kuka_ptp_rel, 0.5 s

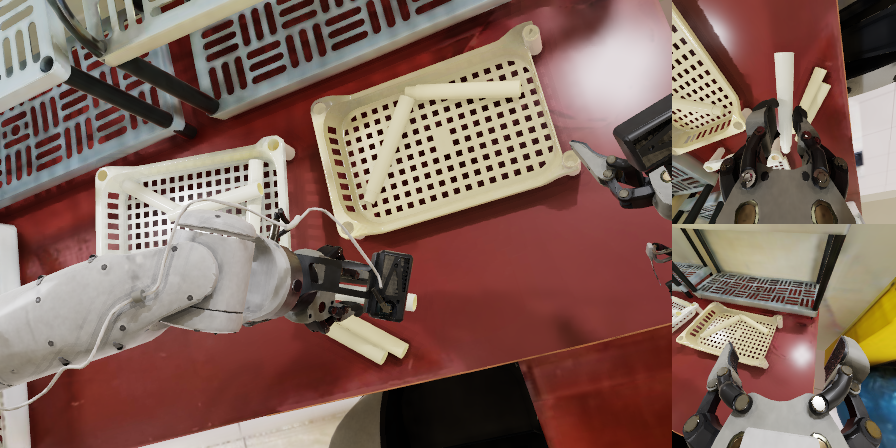R joints -119 -80 124 -124 -62 -36 22, 357 -355 201, 93 24 -28, 26 -97 2, 120. L joints 15 -69 10 -100 35 -28 -58, 272 -17 78, -10 -23 -97, -92 39 0, 18. Camera 169 -267 857, 23 30 -93, -22 -91 -35

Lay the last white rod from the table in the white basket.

L: PTP_REL {A1 -2.24, A2 10.46, A3 -2.25, A4 -3.31, A5 -0.47, A6 -6.68, A7 1.35}
L: GRIP(0.0)
